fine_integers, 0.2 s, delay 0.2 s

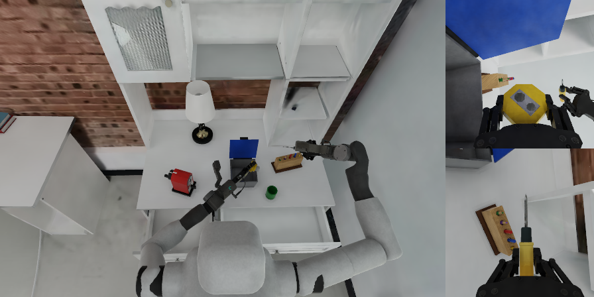R 540 -366 261, 60 32 -74, 80 -13 59, 20. L 516 -140 156, 69 -72 -3, -11 -14 98, 54. Camera -96 25 1195, 57 -2 -82, -2 -100 1
53961,-36600,26108,19721,19228,10265,1959,51553,-14032,15552,15773,4709,7307,5397

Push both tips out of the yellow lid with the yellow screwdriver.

53974,-36549,26269,19683,19235,10290,0,50682,-14052,15906,16806,1661,8612,1367
